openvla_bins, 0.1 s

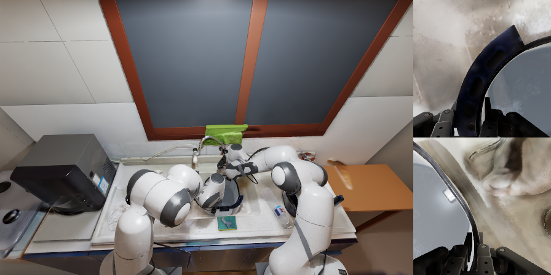R 173 304 1298, -1 71 71, 54 -59 60, 11. L 51 454 1135, -1 71 70, 22 -68 70, 34. Camera 1134, 0 -70 -72

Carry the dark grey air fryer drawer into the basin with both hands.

129 127 128 127 127 127 102 127 129 127 128 126 129 168
